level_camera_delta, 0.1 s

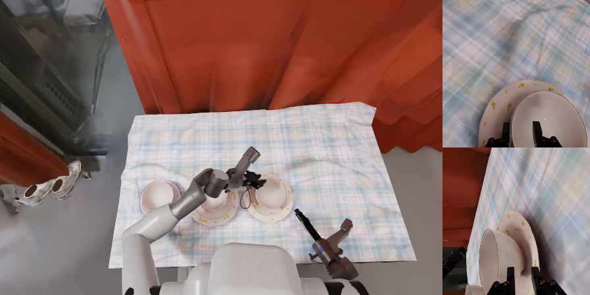R 317 1066 230, -36 38 85, 35 90 -26, 20. L 168 1017 361, 73 63 27, 55 -31 -78, 26. Camera 1141, 0 90 45, 100 0 0

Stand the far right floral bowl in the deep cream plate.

R500500500500500500501 L483475497501499500501
